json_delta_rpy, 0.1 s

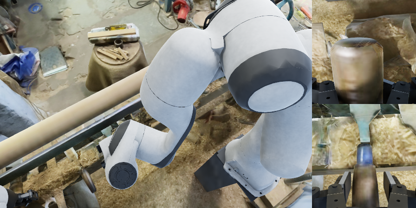R 278 101 27, 44 -3 -90, -6 -100 1, 40. L 277 440 95, 0 0 -100, 11 99 0, 0. Camera 30 78 865, 37 -23 -90, -54 -84 -1

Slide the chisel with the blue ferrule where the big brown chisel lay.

{"right": {"position": {"x": -0.9, "y": -1.9, "z": 9.6}, "rotation": {"roll": 0.0, "pitch": 0.0, "yaw": 0.2}}}
